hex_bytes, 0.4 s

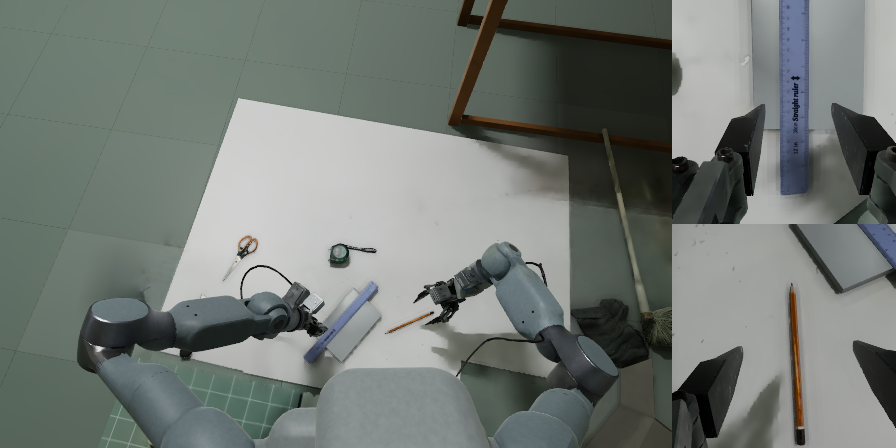R 252 1391 340, -58 77 -25, -40 0 92, 70. L -39 1380 303, 40 91 11, 73 -24 -64, 41. Camera 1489, 0 91 41, 100 0 0

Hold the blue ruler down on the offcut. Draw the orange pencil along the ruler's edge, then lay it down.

8028027FD7F78008004FB8A980AA8E8057FD805FFF
